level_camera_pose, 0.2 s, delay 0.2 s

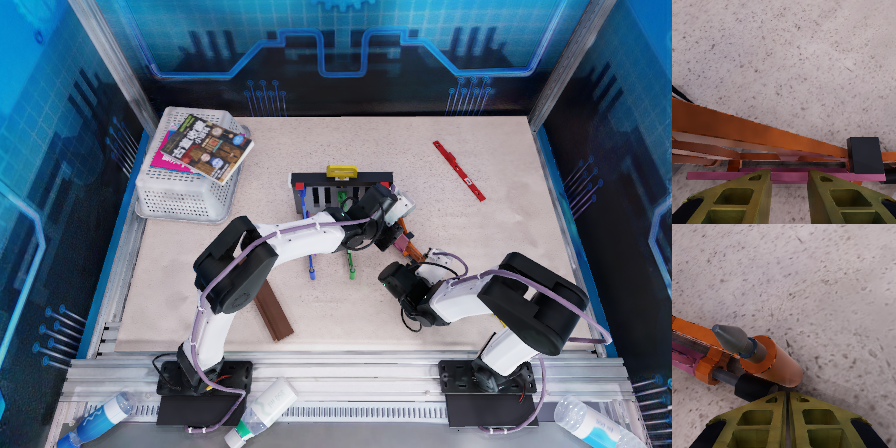R 195 956 405, 19 64 74, 84 28 -46, 0. L 127 879 489, 53 73 43, 62 1 -78, 17. Camera 970, -1 87 49, 100 1 0
R549739351519564574584528454000 L532720372553573543562501422017

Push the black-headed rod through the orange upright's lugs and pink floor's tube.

R544738355514565574583533456000 L532720372553573543562501422002
